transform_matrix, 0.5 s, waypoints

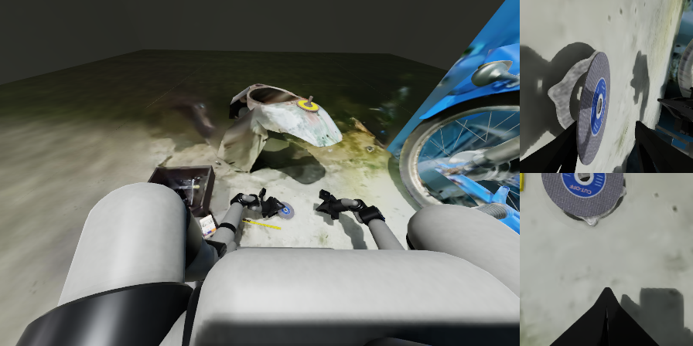R 441 -239 72, 22 61 -76, 94 -35 0, 0. L 457 -51 54, 21 -84 -50, 12 -49 86, 44. Base. Camera 69 60 739, 68 0 -73, 1 -100 1
right matrix: 0.266 0.938 0.221 0.441 0.713 -0.346 0.609 -0.239 0.648 -0.004 -0.761 0.072; gripper: 0.000
left matrix: 0.970 0.121 0.212 0.457 0.245 -0.490 -0.837 -0.051 0.002 0.863 -0.505 0.054; gripper: 0.044
base: 0.000 0.000 0.000

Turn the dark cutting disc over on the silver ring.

right matrix: 0.284 0.934 0.218 0.441 0.714 -0.357 0.603 -0.240 0.641 -0.015 -0.768 0.071
left matrix: 0.969 0.117 0.217 0.459 0.247 -0.490 -0.836 -0.061 0.008 0.864 -0.504 0.052; gripper: 0.070
